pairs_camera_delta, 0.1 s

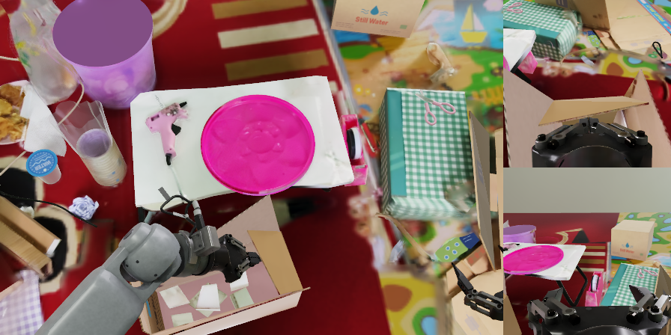R 409 161 900, -32 -65 68, 94 -30 16, 96. L 21 195 1042, 64 18 75, 28 85 -44, 0. Camera 1246, 0 -45 -89

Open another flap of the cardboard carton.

R: rotation rx=+0.0 ry=+0.1 rz=+0.0 grip=+1 | L: position x=+27 y=-18 z=-21 rotation rx=+0.4 ry=+0.6 rz=+0.1
